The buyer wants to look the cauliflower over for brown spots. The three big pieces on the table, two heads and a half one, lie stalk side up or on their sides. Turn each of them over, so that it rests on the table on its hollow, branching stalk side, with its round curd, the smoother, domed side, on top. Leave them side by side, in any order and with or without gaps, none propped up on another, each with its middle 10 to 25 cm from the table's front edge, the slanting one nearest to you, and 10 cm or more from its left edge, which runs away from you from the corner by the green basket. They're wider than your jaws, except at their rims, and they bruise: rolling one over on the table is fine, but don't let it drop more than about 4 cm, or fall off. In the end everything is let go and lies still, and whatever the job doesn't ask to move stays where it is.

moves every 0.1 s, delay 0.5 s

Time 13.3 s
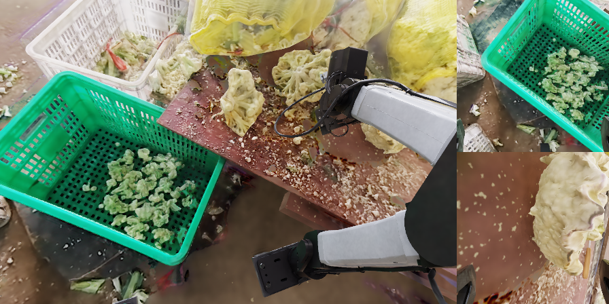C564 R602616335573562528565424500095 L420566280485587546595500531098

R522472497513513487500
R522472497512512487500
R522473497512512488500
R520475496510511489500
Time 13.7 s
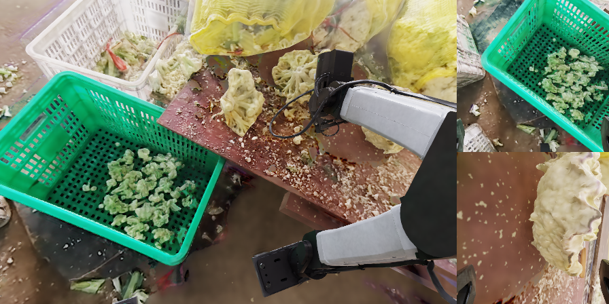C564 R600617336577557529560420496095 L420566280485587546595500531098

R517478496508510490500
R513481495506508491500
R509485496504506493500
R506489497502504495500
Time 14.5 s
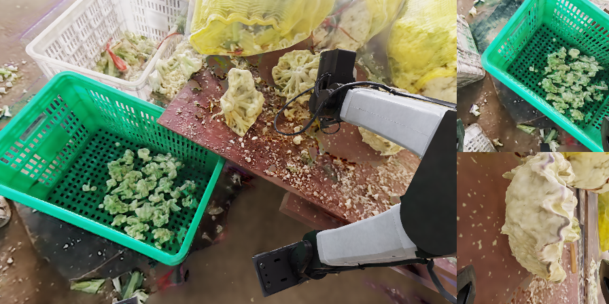C564 R604612336584547528552417482095 L420566280485587546595500531098

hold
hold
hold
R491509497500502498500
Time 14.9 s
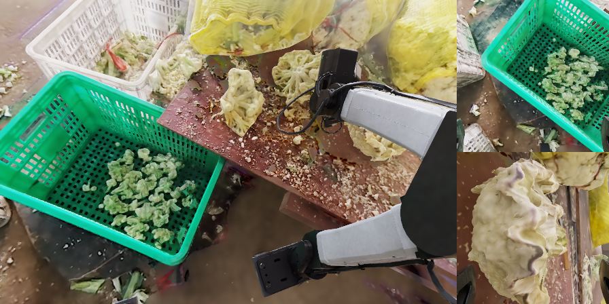C564 R605610336586544526549415479095 L420566280485587546595500531098

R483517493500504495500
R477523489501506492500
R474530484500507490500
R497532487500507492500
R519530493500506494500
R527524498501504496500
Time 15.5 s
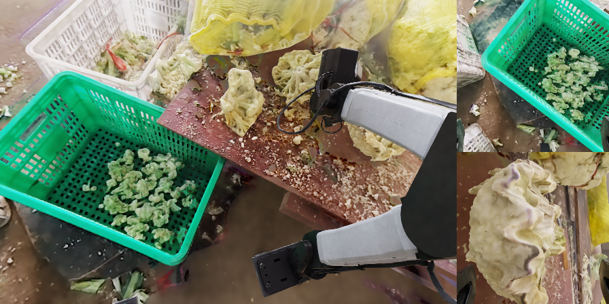C564 R604609336587541526548415476095 L420566280485587546595500531098

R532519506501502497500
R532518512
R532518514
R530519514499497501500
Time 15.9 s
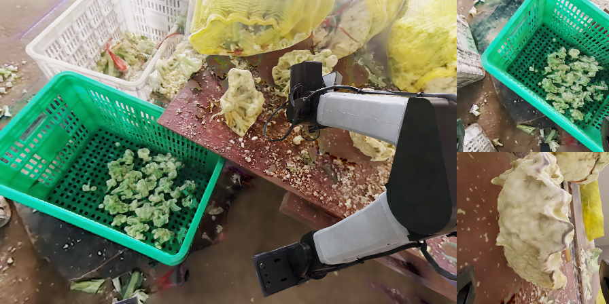C564 R600618333591536523541412475095 L420566280485587546595500531098

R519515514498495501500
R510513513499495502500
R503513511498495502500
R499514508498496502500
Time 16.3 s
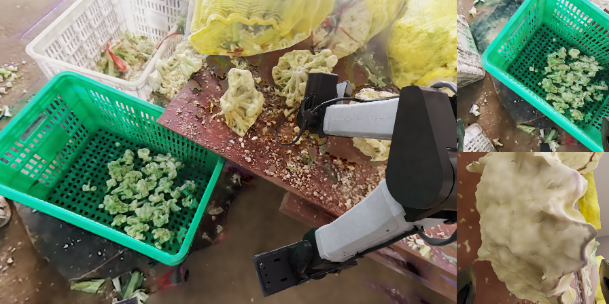C564 R611622333593532518536412471095 L420566280485587546595500531098

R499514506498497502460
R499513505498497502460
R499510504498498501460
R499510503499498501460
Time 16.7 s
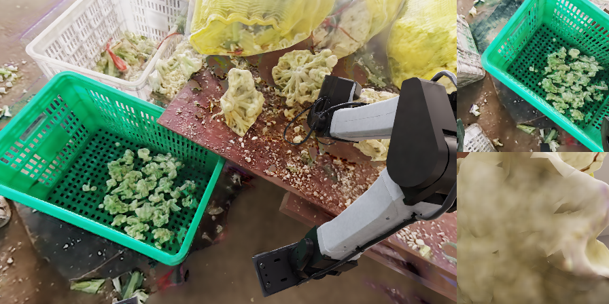C564 R617623335593532520536412471095 L420566280485587546595500531098

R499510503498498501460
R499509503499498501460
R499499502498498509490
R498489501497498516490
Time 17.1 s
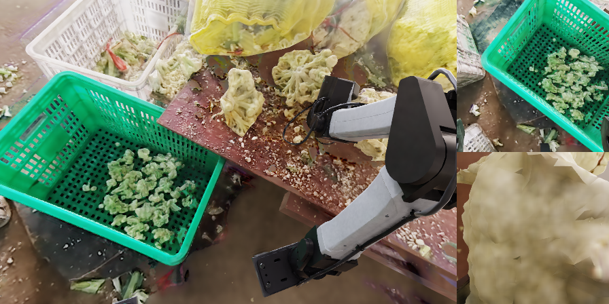C564 R616624336592532521537412472074 L420566280485587546595500531098

R498474499497498522490
R496463497499497525490
R494459494501498526490
R492457492502499525490
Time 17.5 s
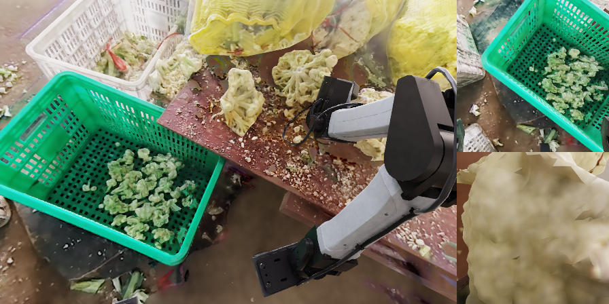C564 R617625336593532520537411471074 L420566280485587546595500531098

R494465494504500517490
R495472496505501509490
R497477498505502502490
R499479500505502500490
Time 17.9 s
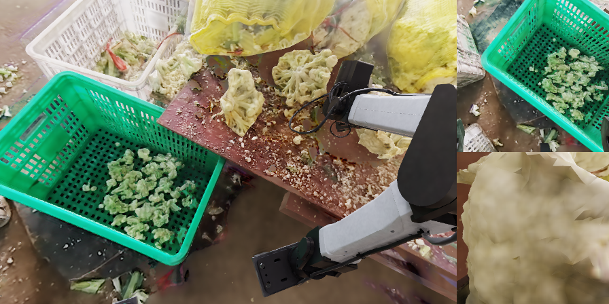C564 R618618336583552520556421476074 L420566280485587546595500531098

R500479501505502499490
R500478501506502499490
R501479502506502499490
R502481503506502498490
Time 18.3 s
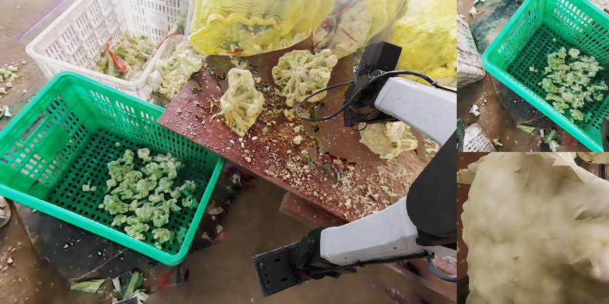C564 R617614334574565520568430478074 L420566280485587546595500531098

R504482505506502496490
R505484507506502495490
R506484507506502495490
R506484508506502495490
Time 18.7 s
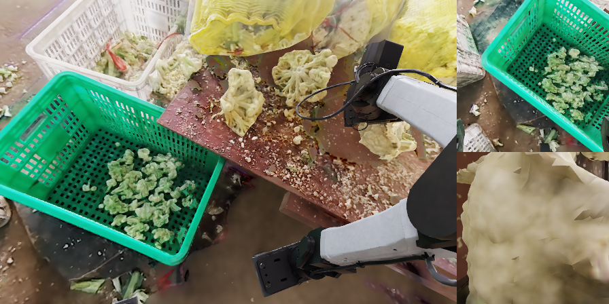C564 R616614333572567519570432478074 L420566280485587546595500531098

R506485507505501495490
R505487506504501495490
R505490504503501495490
R505493503502501496490
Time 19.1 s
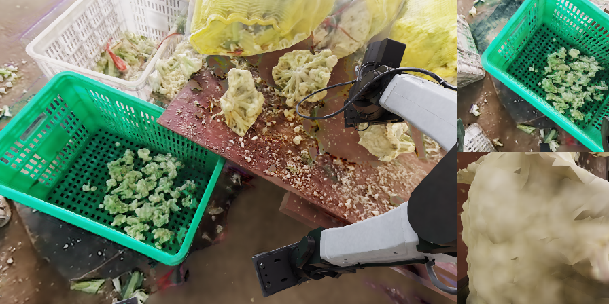C564 R615613332571568519571433478074 L420566280485587546595500531098

R504494502502501496490
R504496501501501497490
R502498500
hold
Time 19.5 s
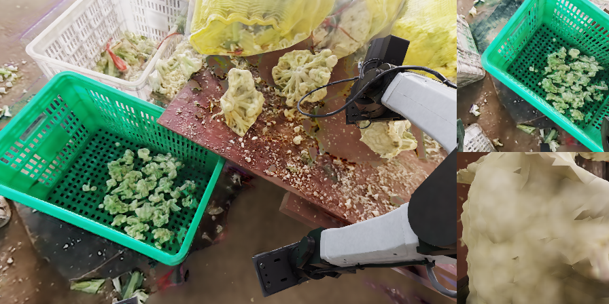C564 R615611334572567521570433476074 L420566280485587546595500531098

hold
hold
hold
R500491499499504508490
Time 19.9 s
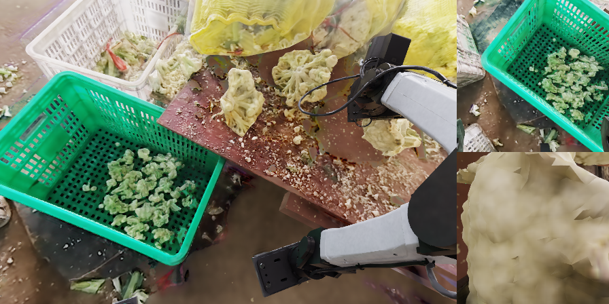C564 R616609334574564521567431473074 L420566280485587546595500531098

R500481499499508515490
R501475497500511521490
R500483494501513526490
R497503483498513531490
R492519476495512535490
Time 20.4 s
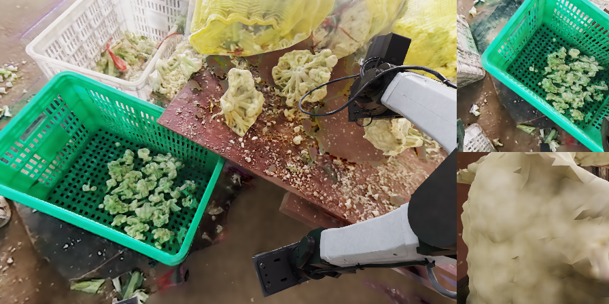C564 R617609334574564521567431473074 L420566280485587546595500531098

R488525474497510538490
R486522476500509538490
R485517478505508537490
R485513481509508536490
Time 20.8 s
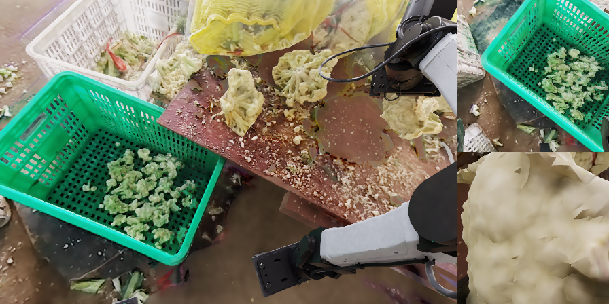C564 R621589338569569522570443457074 L420566280485587546595500531098

R484512483512506536490
R482509483514505536490
R481504484516503536490
R479497486519502536490
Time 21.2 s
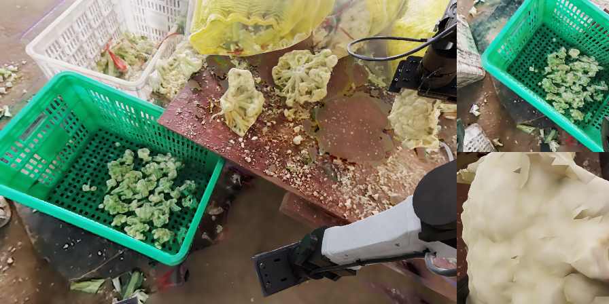C564 R623587330554583517575462446074 L420566280485587546595500531098

R478493489521501536490
R477493492522500537490
R475495495523498538490
R473497497525497539490
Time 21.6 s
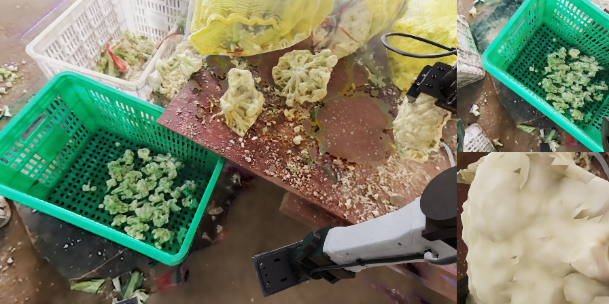C564 R627589323537591520574484435074 L420566280485587546595500531098

R472501499526496540490
R471503502527495541490
R471505506529495543490
R471507509531495544490
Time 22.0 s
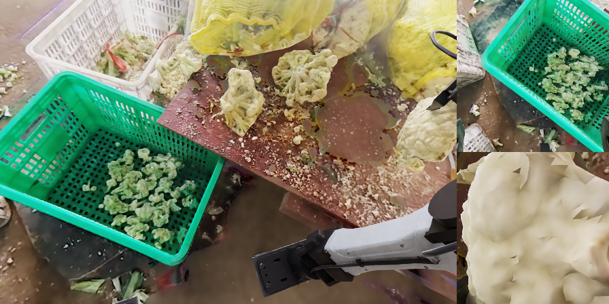C564 R632586315523593529568506427074 L420566280485587546595500531098

R471509512532496545490
R470507514534497546490
R468505516535499546490
R467504518537500547490
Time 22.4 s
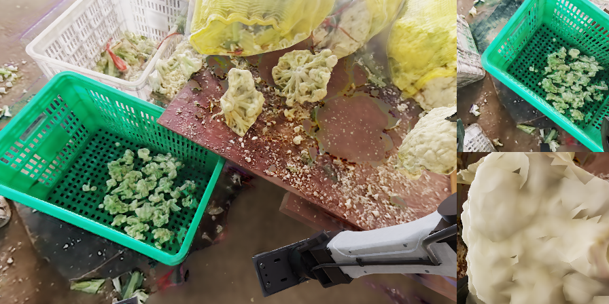C564 R635586306509591540560527424074 L420566280485587546595500531098

R465504520537502546490
R464504521538504546490
R463504522539505546490
R465503523540507544490
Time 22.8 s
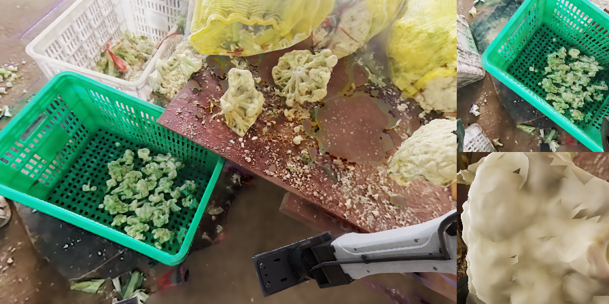C564 R639592301495587548551544426074 L420566280485587546595500531098

R464509524540508546490
R463514525539508547490
R461520524537507549490
R459526525536506551490
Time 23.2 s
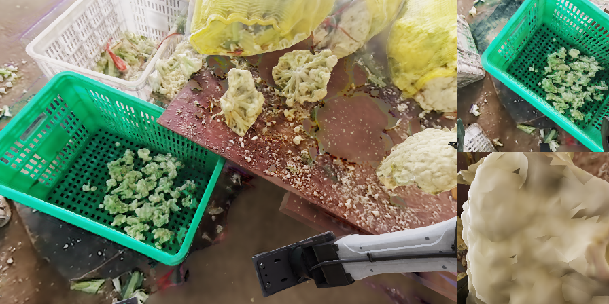C564 R640598297486581557542557429073 L420566280485587546595500531098

R456530525534506552490
R452535525532505553490
R449538525531504554490
R447543525529503556490
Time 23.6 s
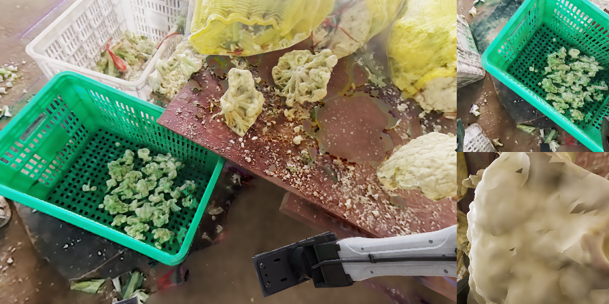C564 R643599295488570571537569438072 L420566280485587546595500531098

R444541525525501556490
R440540526520499556490
R437538526516498556490
R438537525514497554490
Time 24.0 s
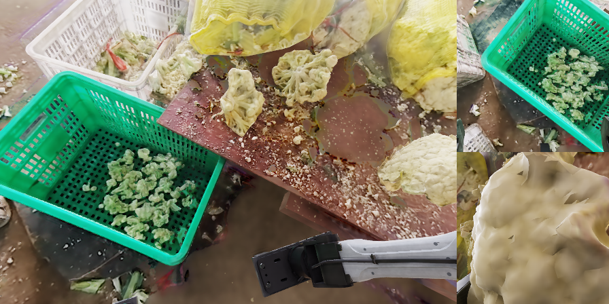C564 R647601295491557582536578450072 L420566280485587546595500531098

R439536523511497553490
R440535522510497552490
R441534521509497551490
R442538519511498552490
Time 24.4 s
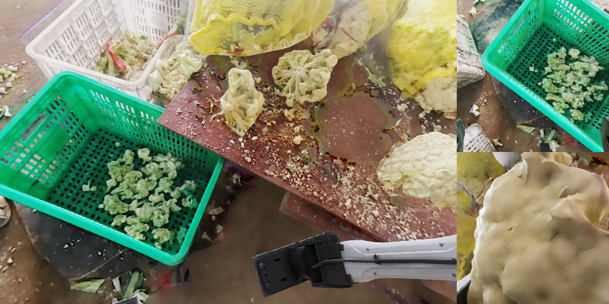C564 R648602295491546588533585460072 L420566280485587546595500531098

R442537519511498552490
R443540518513498553490
R444539517511498551490
R444541515511498550490
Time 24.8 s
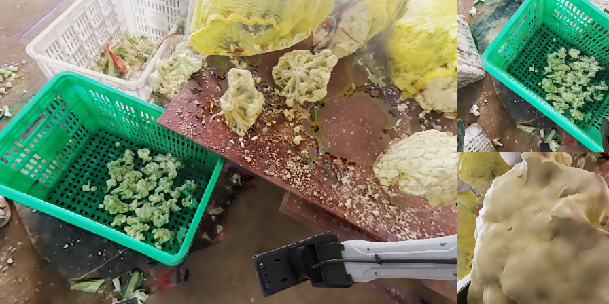C564 R647603296489543590532587462072 L420566280485587546595500531098

R445542513511499549490
R447544511512500548490
R449546509511500547490
R453551496504500543514
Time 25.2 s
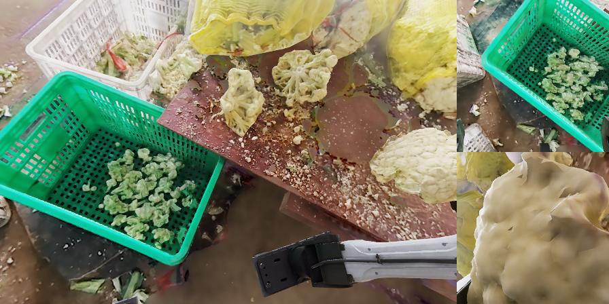C564 R646605297487536592527591468072 L420566280485587546595500531098

R457555484497499539514
R458553483492499536525
R457545487490499534514
R456538494490498531507
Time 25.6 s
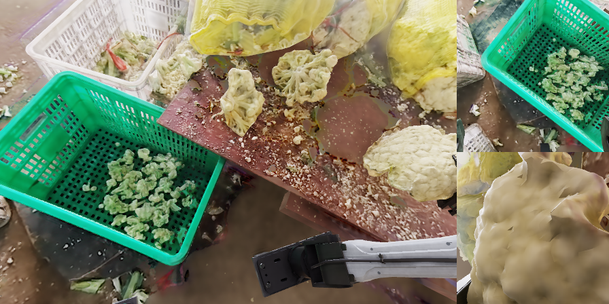C564 R644608299485525596519596478072 L420566280485587546595500531098

R458532499492499529500
R462523491494499527500
R463518483496498527500
R465511477499498527500
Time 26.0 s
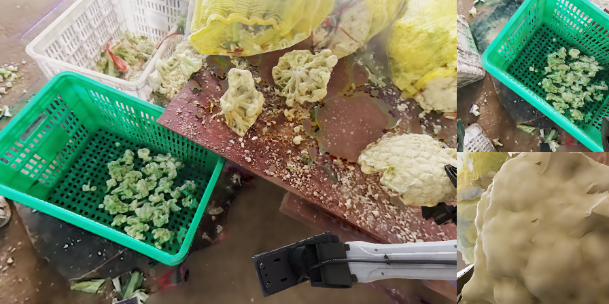C564 R644618292486531594511595470097 L420566280485587546595500531098

R466504478503498526500
R466496489510500528500
R467489498518502525500
R469487503523504523500
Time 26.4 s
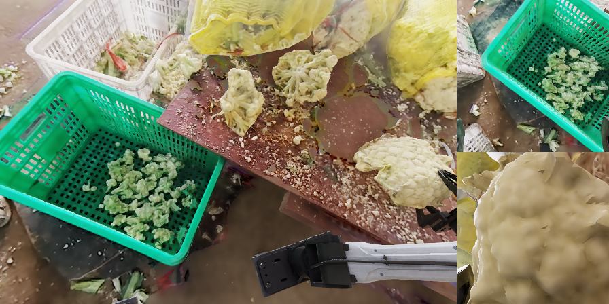C564 R644621289487540591509592461098 L420566280485587546595500531098

R471489506523506524500
R475489504524508523500
R477488506524508522500
R477488506525508522500
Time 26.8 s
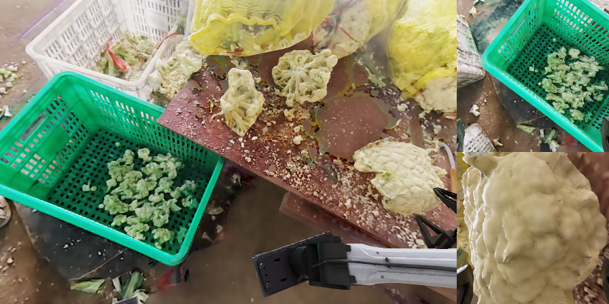C564 R643624279483554583518584449098 L420566280485587546595500531098

R479488507525509522500
R480487507526509522500
R481485508526510521500
R481485509526510523500
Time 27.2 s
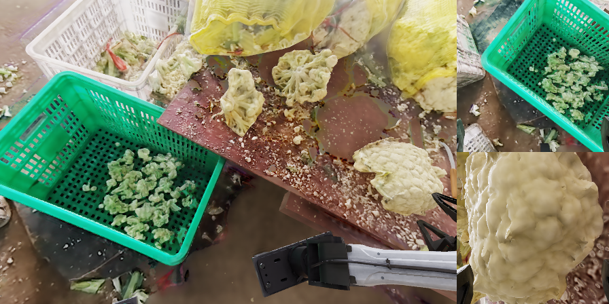C564 R642624276483553583528584453098 L420566280485587546595500531098

R481484512525511525500
R481485515524512528500
R482485517524513530500
R482484517523513531500
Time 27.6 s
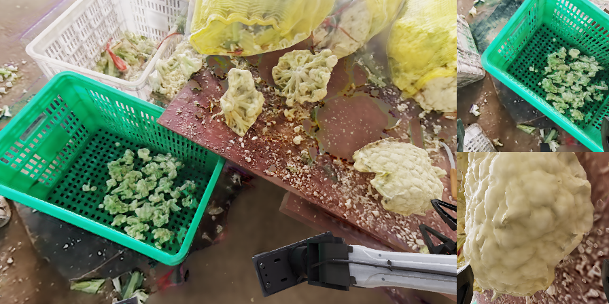C564 R642625273484551584537582457098 L420566280485587546595500531098

R482485517523514531500
R482485517523514531500
R484484516522514530500
R488480516521513526500
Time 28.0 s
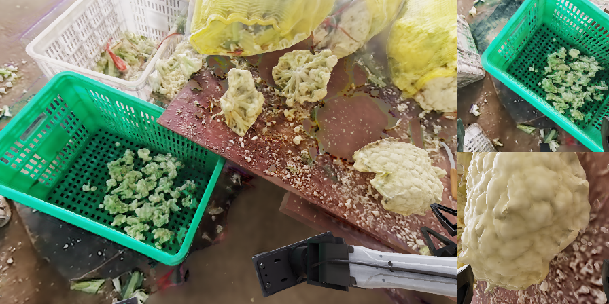C564 R642625272484551585542581459098 L420566280485587546595500531098

R494475514518512521500
R497473513515510516500
R500474510512509513500
R500478508510508511500
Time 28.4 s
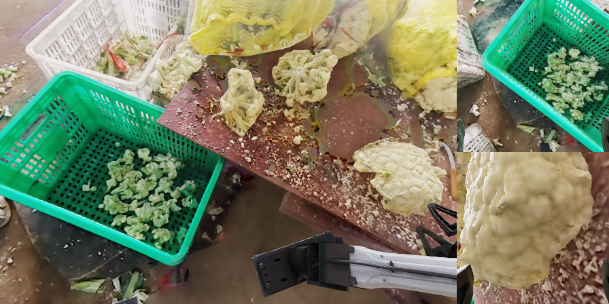C564 R639627272481545587533586462098 L420566280485587546595500531098

R501483507508506509500
R500487505506505507500
R500491503504503505500
R500495501502502503500
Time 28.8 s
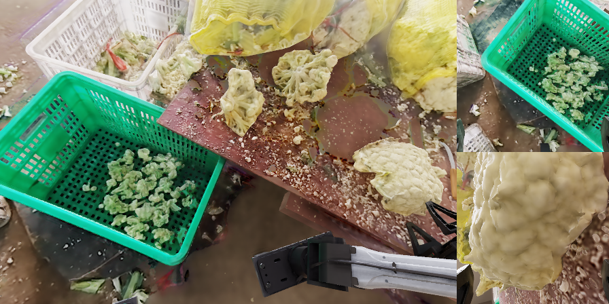C564 R637625274481536591522592468098 L420566280485587546595500531098

hold
hold
hold
hold
